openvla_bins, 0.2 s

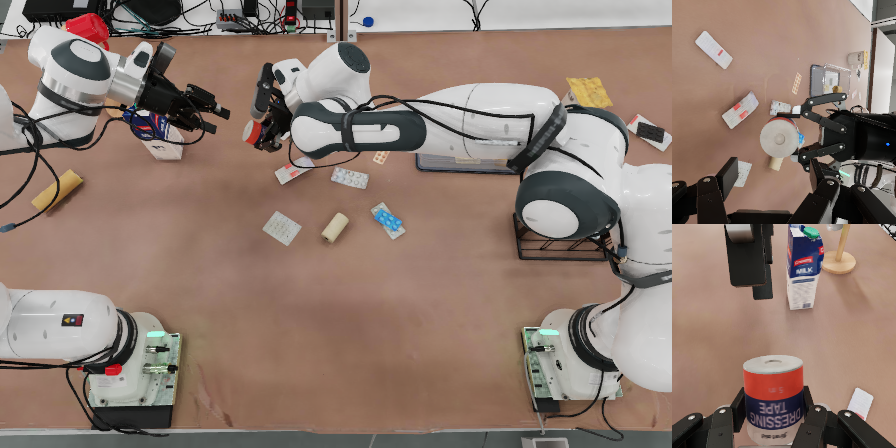R -181 -214 982, -61 23 76, 10 -93 36, 54. L -266 -234 925, 79 26 56, 62 -25 -75, 73. Camera 1038, -2 -36 -93

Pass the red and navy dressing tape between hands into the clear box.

149 127 131 127 139 136 40 108 126 121 129 126 132 209
